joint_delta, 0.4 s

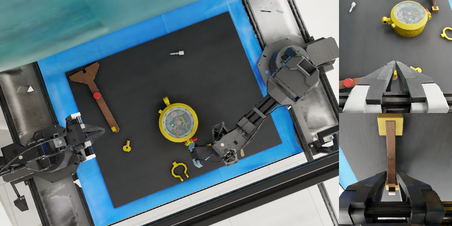R joints 27 22 13 8 68 23, -187 -153 46, 0 -26 -97, 100 0 -1, 12. L joints 1 -65 69 -2 31 3, 2 245 201, 0 -81 -58, -100 -1 1, 0. Camera -108 43 1361, 7 -2 -100, -35 -94 0

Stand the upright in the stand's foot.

R495475502502502492513 L524545397565666649542
